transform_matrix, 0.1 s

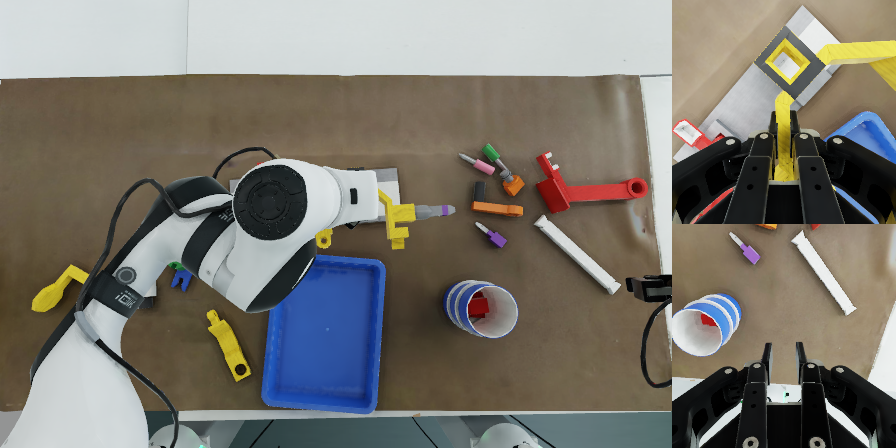R 431 -455 308, 0 0 -100, 8 -100 0, 25. L 587 3 201, 20 -17 -96, -69 -72 -1, 11. Camera 459 2 858, 12 0 -99, -1 -100 0
right matrix: 0.997 0.078 0.003 0.431 0.078 -0.997 -0.003 -0.455 0.002 0.003 -1.000 0.308; gripper: 0.025
left matrix: 0.694 -0.692 0.200 0.587 -0.669 -0.722 -0.175 0.003 0.265 -0.012 -0.964 0.201; gripper: 0.011

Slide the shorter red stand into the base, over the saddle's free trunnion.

right matrix: 0.997 0.078 0.002 0.431 0.078 -0.997 -0.003 -0.455 0.002 0.003 -1.000 0.307; gripper: 0.026
left matrix: 0.681 -0.691 0.242 0.584 -0.670 -0.722 -0.174 0.012 0.295 -0.044 -0.954 0.203; gripper: 0.000
